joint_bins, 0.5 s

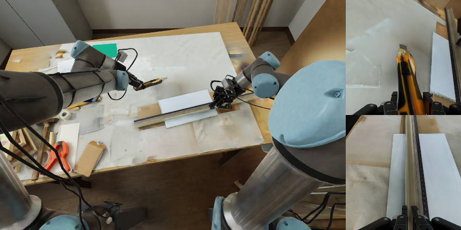R joints 74 -67 112 -115 -61 53, 512 -177 34, -15 55 -82, 96 27 0, 9. L joints 82 -58 103 -143 -132 -138, 619 175 67, 0 -67 -74, -80 -45 40, 43. Camera 95 -1 755, 46 2 -89, 1 -100 -2

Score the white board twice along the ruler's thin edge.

128 128 128 128 128 128 0 128 132 106 178 120 120 11
